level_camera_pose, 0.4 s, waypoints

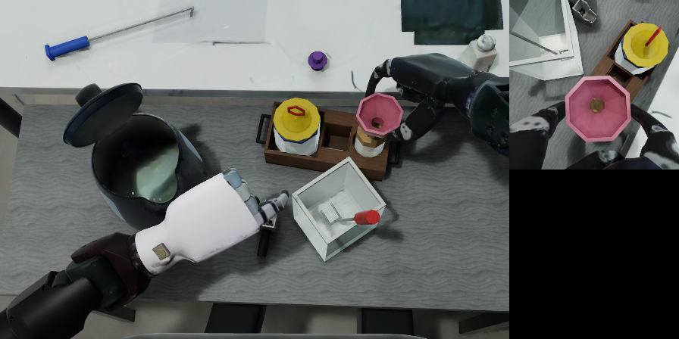R 107 771 325, -40 89 -19, -41 1 91, 56, tips -1 90 170, -4 165 181, -10 98 117, -31 99 119, -48 100 120. L -46 763 211, 45 66 60, 82 -57 2, 38, tips -8 109 159, -6 170 167, 8 110 110, 33 113 109, 41 115 111. Camera 849, -8 95 31, 100 8 0
R527693331460589481459501591056t500500500i500500500m500500500r500500500l500500500 L489691303545566560582443502038t500500500i500500500m500500500r500500500l500500500

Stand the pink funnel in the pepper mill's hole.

R527693332460590482459500591011 L489691303545566560582442502044t500501500
